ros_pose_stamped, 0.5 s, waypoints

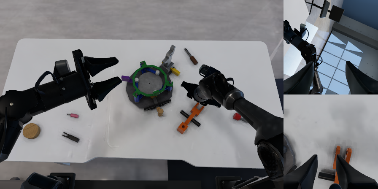R 329 -191 77, 23 -1 -97, -49 -86 -11, 28. L 254 80 403, 51 -84 -19, 43 6 90, 49. Camera 2 1 852, 40 2 -92, 2 -100 -1
right_pose: {position: {x: 0.3292, y: -0.1908, z: 0.0772}, orientation: {x: -0.959, y: 0.259, z: -0.115, w: 0.025}}
right_gripper: {position: 0.0280}
left_pose: {position: {x: 0.2544, y: 0.0804, z: 0.4027}, orientation: {x: 0.685, y: 0.353, z: 0.041, w: 0.636}}
left_gripper: {position: 0.0494}

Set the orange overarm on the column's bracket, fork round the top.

right_pose: {position: {x: 0.2494, y: -0.1604, z: 0.0845}, orientation: {x: -0.942, y: 0.335, z: 0.023, w: 0.012}}
right_gripper: {position: 0.0283}
left_pose: {position: {x: 0.2597, y: 0.0775, z: 0.3969}, orientation: {x: 0.685, y: 0.360, z: 0.045, w: 0.632}}
left_gripper: {position: 0.0497}
